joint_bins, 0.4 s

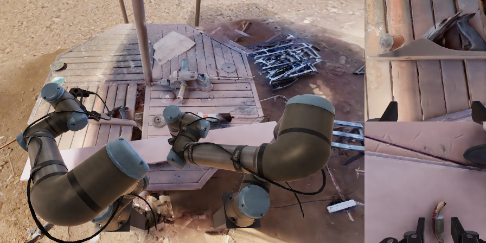R joints -28 -92 -126 -60 85 46, 325 -37 68, 5 -17 -98, 28 -95 18, 34. L joints -48 -77 -126 -57 81 47, 423 442 179, 25 -3 -97, -11 -99 0, 87. Camera -134 -19 1030, 53 -1 -85, -3 -100 0

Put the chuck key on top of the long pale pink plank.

128 138 138 108 129 128 141 128 128 128 128 128 128 254
